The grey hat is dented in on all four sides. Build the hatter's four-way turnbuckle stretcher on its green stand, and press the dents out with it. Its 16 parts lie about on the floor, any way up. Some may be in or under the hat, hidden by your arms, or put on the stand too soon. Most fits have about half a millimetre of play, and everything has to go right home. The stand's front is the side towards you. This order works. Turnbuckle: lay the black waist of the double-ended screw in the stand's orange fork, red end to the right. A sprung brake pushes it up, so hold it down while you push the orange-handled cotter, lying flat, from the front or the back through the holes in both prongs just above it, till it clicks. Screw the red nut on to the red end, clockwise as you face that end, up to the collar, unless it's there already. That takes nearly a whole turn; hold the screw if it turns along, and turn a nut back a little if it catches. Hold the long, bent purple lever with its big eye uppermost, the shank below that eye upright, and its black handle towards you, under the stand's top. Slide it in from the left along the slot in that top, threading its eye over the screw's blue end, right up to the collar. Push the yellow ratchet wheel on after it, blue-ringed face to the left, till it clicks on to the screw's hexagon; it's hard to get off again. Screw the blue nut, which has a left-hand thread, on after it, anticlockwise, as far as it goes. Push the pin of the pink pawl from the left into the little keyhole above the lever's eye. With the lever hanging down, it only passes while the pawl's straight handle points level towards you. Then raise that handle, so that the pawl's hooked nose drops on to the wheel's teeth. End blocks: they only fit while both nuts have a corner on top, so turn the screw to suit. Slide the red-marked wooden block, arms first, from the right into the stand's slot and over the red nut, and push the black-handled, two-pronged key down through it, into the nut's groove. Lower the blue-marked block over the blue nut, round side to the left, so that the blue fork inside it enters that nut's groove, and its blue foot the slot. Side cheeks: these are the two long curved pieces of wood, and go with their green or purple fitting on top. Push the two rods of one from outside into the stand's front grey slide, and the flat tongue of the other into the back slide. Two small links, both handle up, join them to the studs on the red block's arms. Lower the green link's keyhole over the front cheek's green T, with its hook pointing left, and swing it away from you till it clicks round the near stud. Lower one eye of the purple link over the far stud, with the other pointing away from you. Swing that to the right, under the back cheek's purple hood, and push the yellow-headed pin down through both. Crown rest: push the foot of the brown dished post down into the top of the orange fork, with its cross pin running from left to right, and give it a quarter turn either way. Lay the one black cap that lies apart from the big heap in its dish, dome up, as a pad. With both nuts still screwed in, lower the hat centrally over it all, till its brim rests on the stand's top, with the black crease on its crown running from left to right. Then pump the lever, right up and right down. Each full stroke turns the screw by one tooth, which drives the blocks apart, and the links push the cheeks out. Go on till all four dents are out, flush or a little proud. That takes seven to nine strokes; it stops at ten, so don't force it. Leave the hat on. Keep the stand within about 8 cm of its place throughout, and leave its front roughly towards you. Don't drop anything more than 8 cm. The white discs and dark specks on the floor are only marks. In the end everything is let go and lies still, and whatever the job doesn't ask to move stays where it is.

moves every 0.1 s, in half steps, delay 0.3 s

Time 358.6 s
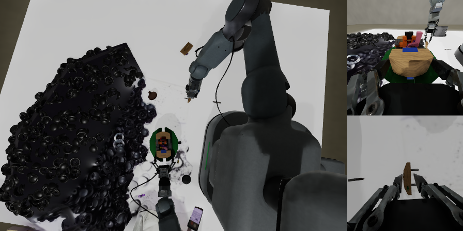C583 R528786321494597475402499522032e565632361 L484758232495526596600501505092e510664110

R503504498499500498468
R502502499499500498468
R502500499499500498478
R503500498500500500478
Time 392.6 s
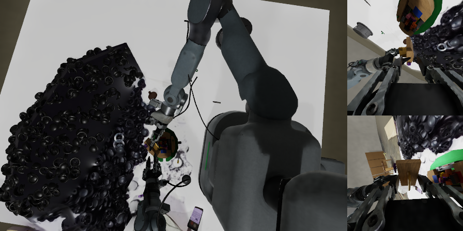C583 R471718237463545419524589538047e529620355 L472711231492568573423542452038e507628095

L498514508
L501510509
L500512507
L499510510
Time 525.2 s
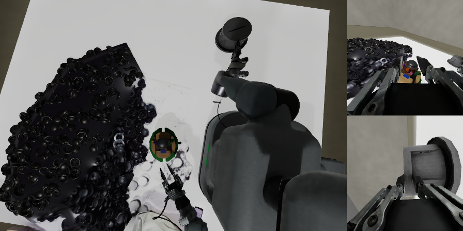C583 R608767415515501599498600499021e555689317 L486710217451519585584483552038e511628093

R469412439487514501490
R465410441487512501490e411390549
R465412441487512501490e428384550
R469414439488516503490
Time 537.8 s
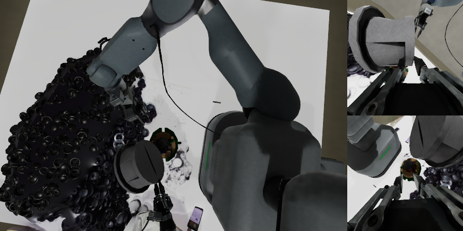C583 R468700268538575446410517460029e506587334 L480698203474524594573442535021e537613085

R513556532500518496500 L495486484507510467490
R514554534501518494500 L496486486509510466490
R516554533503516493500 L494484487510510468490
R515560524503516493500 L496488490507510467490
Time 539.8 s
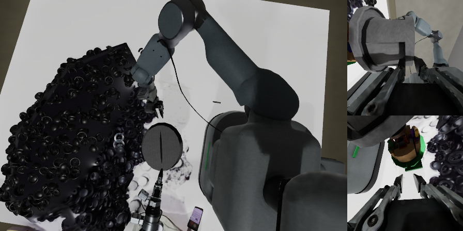C583 R480747279523576439405531503029e508614342 L486697217520501598502400501021e509631095

R502512499502504499500 L496516498501500497490
R502508499 L496508498
L496504498
L496502498
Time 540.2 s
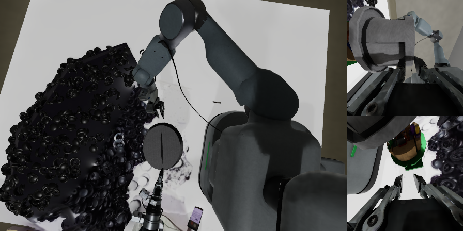C583 R481749279523576439405532505029e509615342 L486700217520501598501400501021e507631096

L496502498
L498502497
L498502497
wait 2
L493520497
L490540495
L495554496
L500558496
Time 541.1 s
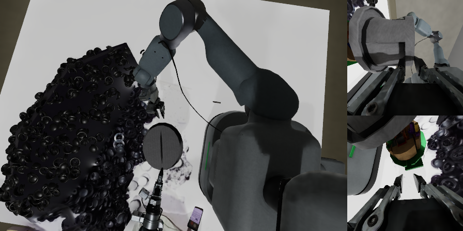C583 R481750279522576439406532506029e509616342 L486701217520500598501400500021e505633097

L501556497
L501554497
L501534497
L501530497
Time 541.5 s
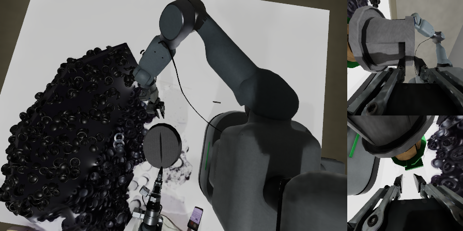C583 R481750279522576439406532506029e508616342 L485711217520500598500400500021e502638101

L499530498
L502532499
L501524497
L501518497
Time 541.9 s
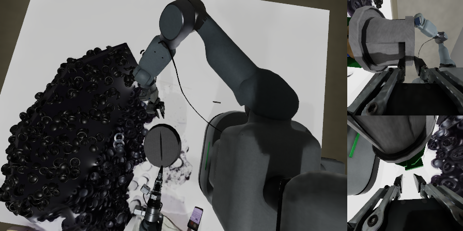C583 R481750279522576439406532506029e508616342 L485718217520500598500400500021e499642104

L502516499
L502518499
L502516499
L502516499
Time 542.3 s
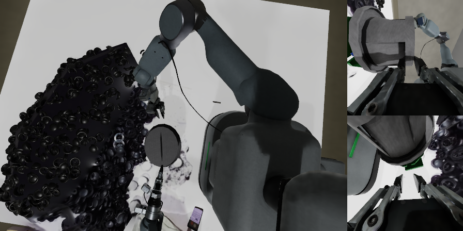C583 R481750279522576439406532506029e508616342 L485722217520500598500400500021e498645106

L502516499
L502510499
L502504499
hold
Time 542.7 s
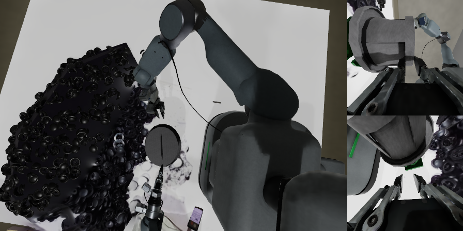C583 R481750279522576439406532506029e508616342 L485725217520500598500400500021e498647107

hold
L500510500
L500518500
L500522500
L501524497
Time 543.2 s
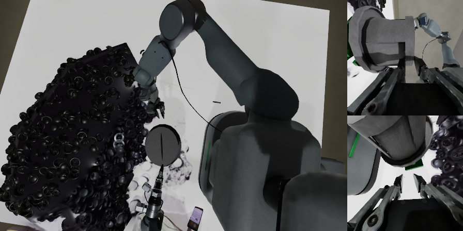C583 R481750279522576439406532506029e508616342 L485726217520500598500400500021e497648108

L501522497
L502520499
L500514500
L502514499
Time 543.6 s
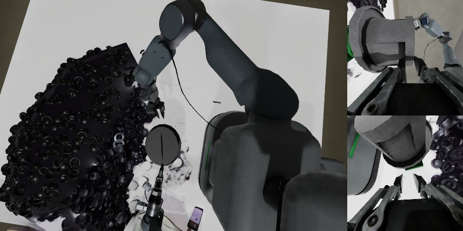C583 R481750279522576439406532506029e508616342 L485730217520500598500400500021e497650110

L501516497
L502516499
L500510500
Le509508499
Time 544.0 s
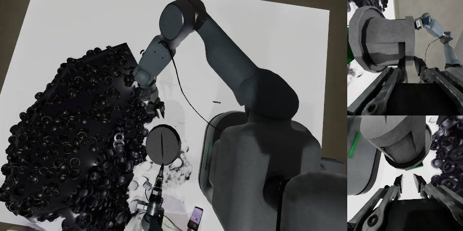C583 R481750279522576439406532506029e508616342 L485733217520500598500400500022e496653112

Le508506497
hold
L498502497
hold
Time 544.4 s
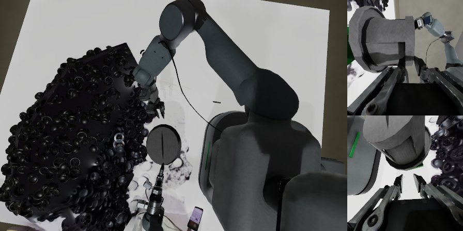C583 R481750279522576439406532506029e508616342 L485734217520500598500400500022e497654113

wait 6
L500502500500502500514
L500502500500502500509
L500502500500500500507
L502498503
L502496503
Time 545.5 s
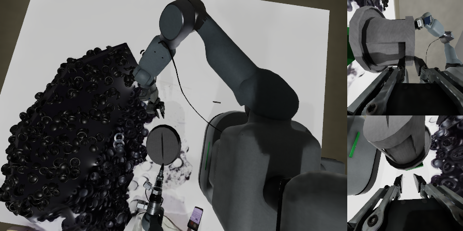C583 R481750279522576439406532506029e508616342 L485734216520500598500400500026e497654112

L500496504
L500496504
L500496504
L500496504
L500496504
L502496503
L502496503
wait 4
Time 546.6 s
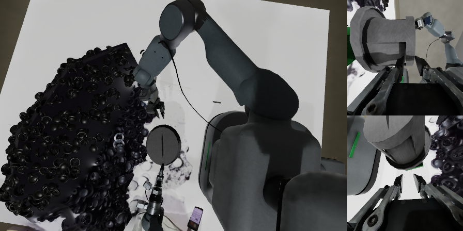C583 R481750279522576439406532506029e509616342 L485734217520500598500400500029e497654112

hold
R506498510498494508500 L495500473
R513498520498490515500 L487500446
R519498526499490517505 L474490443488510507500
R521496522497488518505 L465474460479520516500
R519496519497488518500 L453450482480522520500
R518498522497488518500 L461448491480524520500
R517496520496488517500 L464448492481524522500
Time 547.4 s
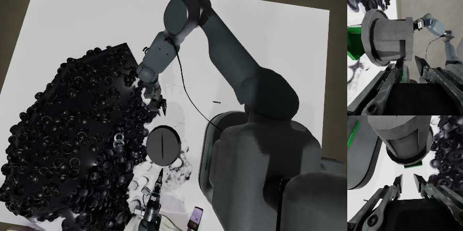C583 R484750283518578440402521498032e513614345 L482733208526506597503400505029e496650110

R518496522498490515500 L462448493482524523500
R517498520497490518500e541498524 L463450490481524526500
R520498516497488518500e544502524 L464450492482522528500
R517500513497488518500 L464452492484520527500
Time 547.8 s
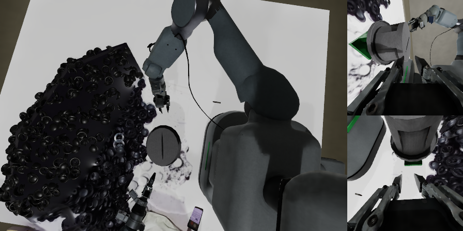C583 R487750287513579440401508489034e519612349 L474723205539525588520404518029e493636107

R515498509497490518500 L467454493484520527500e481430507
R514500508496490517500 L465456494483520530500e481426507
R517504504496488517500 L470458493484520531500
R516508499497488518500 L474462493484520531500
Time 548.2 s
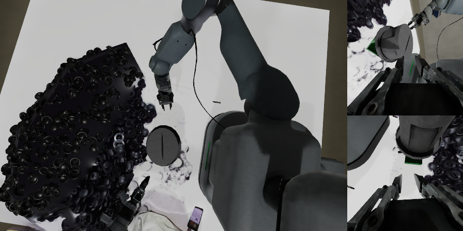C583 R490750291507580441402494480034e526611353 L467715203546544577541413526029e491625106

R518510495496490517500e536516515 L474464493485518533500e499440503
R517510489496490517500e532518513 L479472497488516534500e501438502
R513512487497490518500 L488482496487518532500
R514510484497488518500 L498490497487518532500
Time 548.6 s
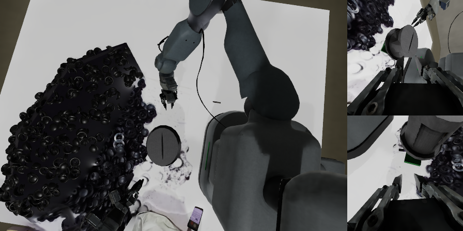C583 R493751292502580440406481472034e532612356 L461707202543563564563428528029e489613107

R516512488498488515500 L498492501490516532500
R513512487498488515500 L501494502491516534500e517460494
R513514487497490518500 L501496502491516534500e517456494
R513514487497490518500 L504498500491514534500
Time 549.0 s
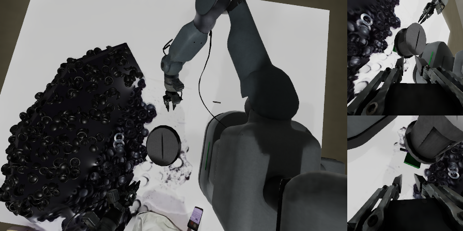C583 R495753290496579438412468464034e537615358 L457704200533578553582449525029e490603106

R519514488498488515500 L504498500491514534500
R513512487496488517500 L507498503494514535500e523476488
R514512489496490517500 L505498504494514535500e522472491
R514516491499490517500 L506500498494514535500
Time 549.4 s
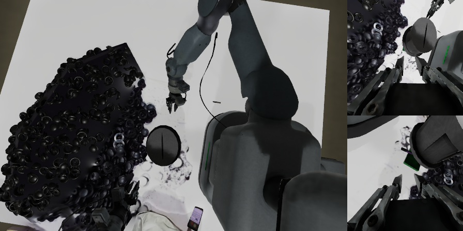C583 R497756288491577437421456457034e539617358 L455704200516588545594473519029e495597104

R514516491499490517500 L506498501495514534500
R514514489499488517500 L508498502495514534500
R514514489499488517500 L506498501496514535500e523490488
R512514490496490517500 L507500503498514534500e522488491
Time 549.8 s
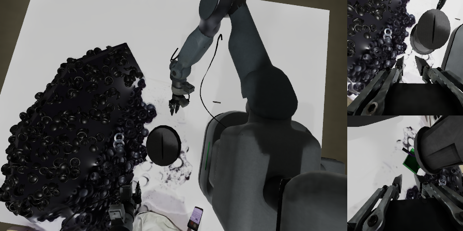C583 R500758285487575435432445451034e540620358 L454704200495592540599501511029e500594101

R512514490496490517500e507522500 L507500500495514534500
R513516494499488517500e509520499 L507500500497514533500
R512516493499488517500 L507500503498514534500
R512516493499490517500 L507502503498512534500
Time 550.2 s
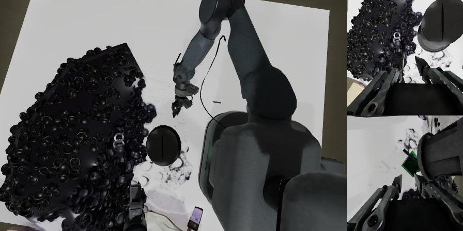C583 R502761282483571432444436447034e540623358 L453703200474589539596528501029e505594098

R512516490499490517500 L511504502499514532500
R514518489499488517500 L510504501499514532500e512506493
R513520487499488517500 L507504500500514533500e505504497
R510522482499488517500 L509506499499516532500
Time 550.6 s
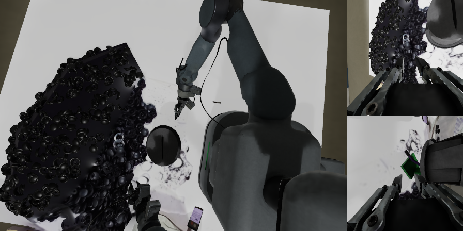C583 R504763280479568429458429444034e540627358 L452702201455579541585553491029e509597095

R509524477499488517500 L508508497500514531500
R509524473498490515500 L506508498500514531500
R511524472500490514500 L507510496499516529500
R510524470500490514500 L506514494499516532500
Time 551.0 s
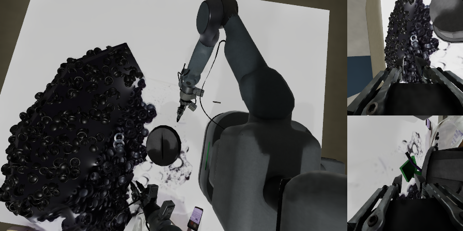C583 R506767276477564427473423441034e537632356 L452701201440565547566573482029e510599094

R506524468500490514500 L505520492499516532500
R507526470499490513500 L514532496498518530500
R505524471499492513500e498538485 L517538497498518530500
R506524472500492514500e500536486 L522546498498520530500
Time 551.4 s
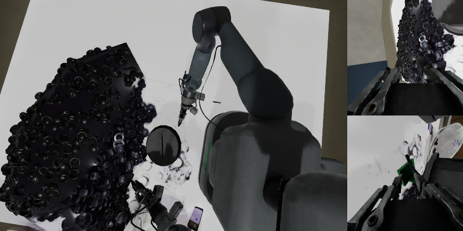C583 R508771269475561424487421441034e534639353 L452701203432548555543587477029e508603094

R506524472500492514500 L526548500496520531500
R506524468499490513500 L528554499495522529500e475566516
R505526471499490513500 L530554502497524528500e482566513
R505524471499492513500 L526554500497522528500
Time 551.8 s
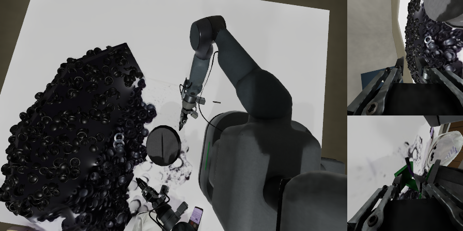C583 R509775263474557422498419441034e532645350 L456705204431534564521594473029e501610098

R506526472500492512500 L529556505497524528500
R505524471499492513500 L531556504497528528500
R502524470500492514500 L530558502495528527500e497556514
R505516485501496509500 L515540498495516515500e515536498
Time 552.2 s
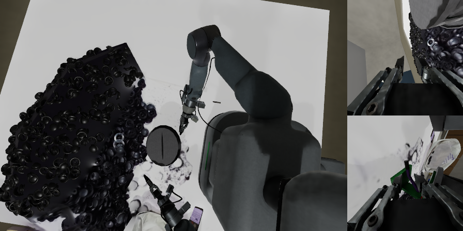C583 R510779256474553419511419443034e530653345 L463715206438518576492595471029e495623102

R502514489502498503500 L511534495496512512500
R498516489502498503500 L518528503497516514500
R498514485500496504500 L518534503494516513500
R500510493 L511524502498512511500e514522496
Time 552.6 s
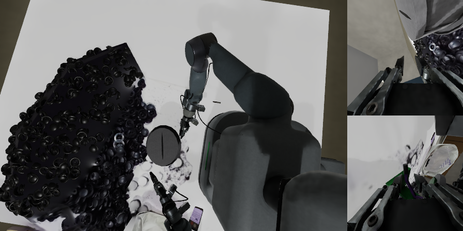C583 R511783250474551418520420444034e528658341 L469723207449511585474592472029e493633106

R500508496e511510498 L510522501498510508500e521520489
R498508494e512510500 L504520495497506507500
R496508498 L505516497497508507500
R497508499 L506512501499508506500
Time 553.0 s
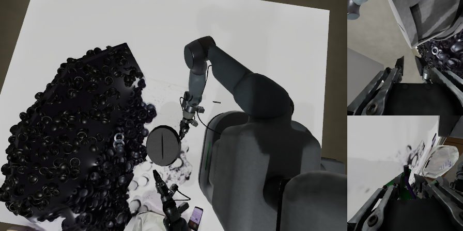C583 R510784247475550417522420444034e528660339 L473728209458509590463589474029e493638107

R499508498 L506514501499506506500e520512490
R501508497 L508514502498506504500e525514484
R499508498 L502514496498504504500
R499506498 L501508497
